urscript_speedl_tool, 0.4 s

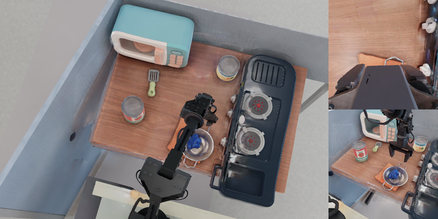R 100 1202 301, 2 100 0, 94 -2 -34, 56. Camera 1281, 0 96 26, 100 0 0

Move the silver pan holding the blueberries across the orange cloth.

speedl(in_tool([-0.004, 0.013, 0.022, 0.03, -0.03, 0.03]), a=5)
rq_move(0)
